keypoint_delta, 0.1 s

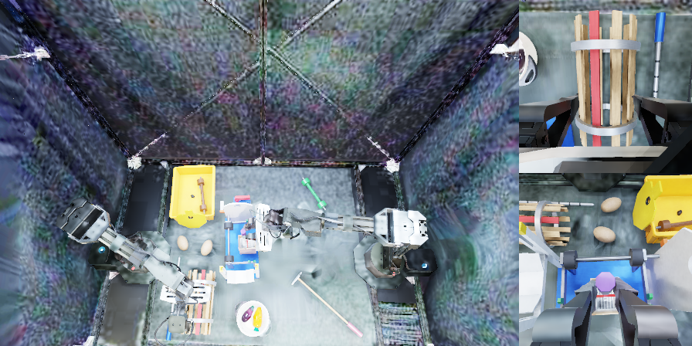R -58 1013 274, -59 81 0, -1 -1 100, 16. L -229 1086 72, 2 99 -16, -100 2 3, 61. Camera 1236, -1 89 45, 100 1 0

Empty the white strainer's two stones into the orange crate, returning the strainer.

R500510500500499515500500484 L500500500496500500505500500
